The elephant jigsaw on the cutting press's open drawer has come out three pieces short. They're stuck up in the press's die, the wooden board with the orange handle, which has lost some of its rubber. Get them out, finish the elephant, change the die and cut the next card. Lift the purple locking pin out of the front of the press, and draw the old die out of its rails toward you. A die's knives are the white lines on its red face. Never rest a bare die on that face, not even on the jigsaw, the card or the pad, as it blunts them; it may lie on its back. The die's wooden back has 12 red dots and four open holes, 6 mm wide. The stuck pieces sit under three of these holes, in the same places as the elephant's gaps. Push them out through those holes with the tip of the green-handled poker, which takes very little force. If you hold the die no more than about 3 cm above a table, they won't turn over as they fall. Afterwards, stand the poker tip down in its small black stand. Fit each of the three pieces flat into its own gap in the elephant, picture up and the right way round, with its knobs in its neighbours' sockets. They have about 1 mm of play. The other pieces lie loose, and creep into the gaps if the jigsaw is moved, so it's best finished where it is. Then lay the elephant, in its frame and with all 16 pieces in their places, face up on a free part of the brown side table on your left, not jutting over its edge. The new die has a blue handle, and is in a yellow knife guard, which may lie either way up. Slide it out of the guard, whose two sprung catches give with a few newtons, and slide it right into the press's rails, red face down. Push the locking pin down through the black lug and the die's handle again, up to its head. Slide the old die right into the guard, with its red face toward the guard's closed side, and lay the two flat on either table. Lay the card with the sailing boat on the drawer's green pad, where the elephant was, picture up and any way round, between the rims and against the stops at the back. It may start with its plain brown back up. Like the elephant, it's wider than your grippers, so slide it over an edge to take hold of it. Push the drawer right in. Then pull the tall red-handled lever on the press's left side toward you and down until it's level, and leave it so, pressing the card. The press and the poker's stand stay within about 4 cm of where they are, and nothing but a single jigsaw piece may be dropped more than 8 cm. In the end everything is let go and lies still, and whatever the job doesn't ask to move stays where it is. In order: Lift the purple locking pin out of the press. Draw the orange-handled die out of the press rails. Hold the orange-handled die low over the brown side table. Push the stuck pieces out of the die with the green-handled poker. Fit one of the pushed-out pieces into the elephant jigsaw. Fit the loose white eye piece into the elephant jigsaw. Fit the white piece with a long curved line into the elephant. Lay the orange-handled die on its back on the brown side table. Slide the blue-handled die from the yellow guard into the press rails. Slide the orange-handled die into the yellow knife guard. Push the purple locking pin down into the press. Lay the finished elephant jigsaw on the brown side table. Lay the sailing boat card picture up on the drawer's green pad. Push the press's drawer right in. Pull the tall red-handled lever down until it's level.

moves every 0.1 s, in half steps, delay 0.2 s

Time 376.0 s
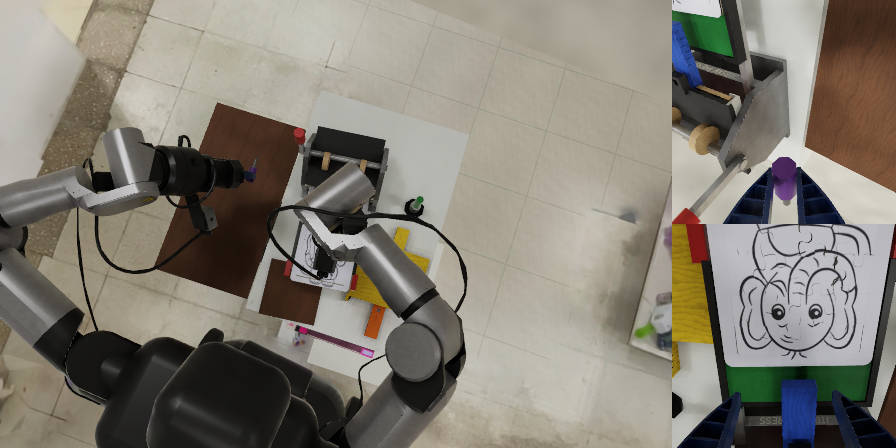C580 R501778301501600502402500522059e532697242 L454772328555581518417554511014e355715288

R565476495507500499500 L499500502465448489490
R569476495507502499500 L500500500463446488490
R543486497 L500500500479470493490
R535490495 L500500500471456490490
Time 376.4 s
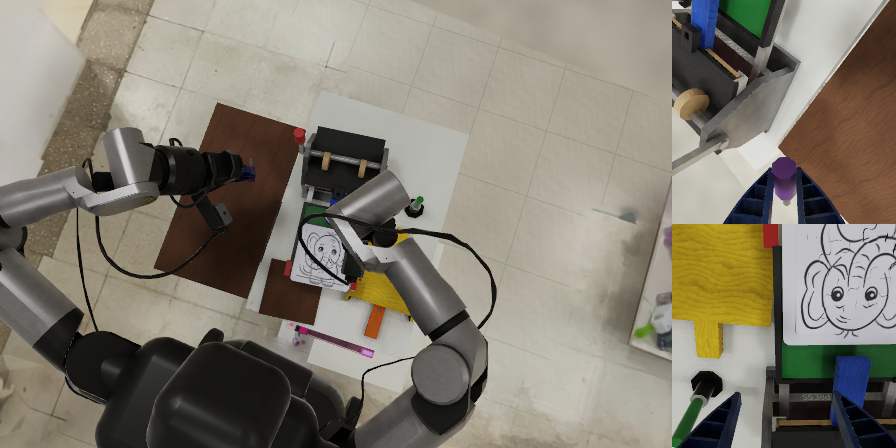C580 R514772300501600507402500522059e539695235 L454772328556581518426558466014e355714288

R542488494503500499500 L499500502447424484490
R533490498 L499500502444416482490
R513498498 L502500501444416482490
R501502498 L501500498453434485490e502512505
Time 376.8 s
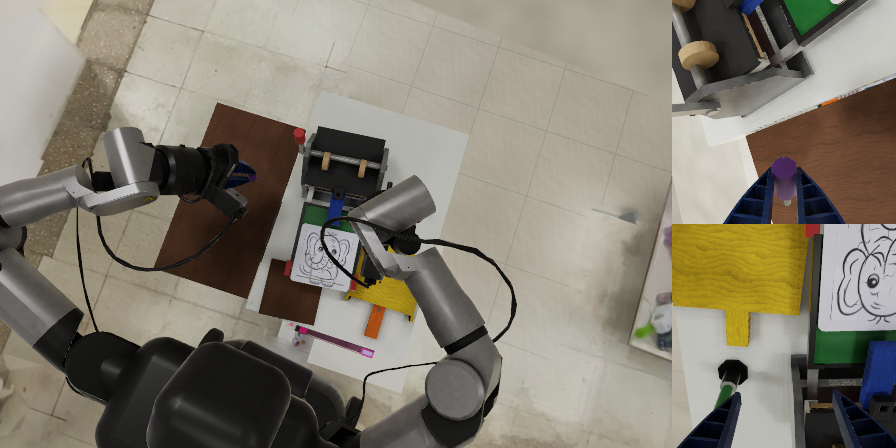C580 R521770299502600508403500522059e543695232 L454771328556581518462544419014e356714288

L500500500463448488490e502514505
R501504498 L519504499477472487490
R501504498 L538502494493496484490
L554502489494500478490
